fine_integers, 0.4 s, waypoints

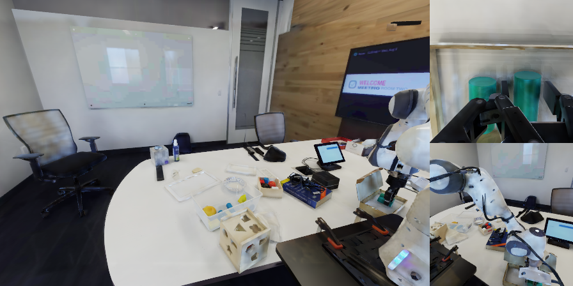R 331 -560 38, -3 -1 -100, -24 97 -1, 44. Camera -149 619 671, 90 -28 -35, -29 -96 2
33092,-55966,3760,3714,-30886,153,4420

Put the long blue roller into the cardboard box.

33864,-53371,14988,3717,-30850,33,4377
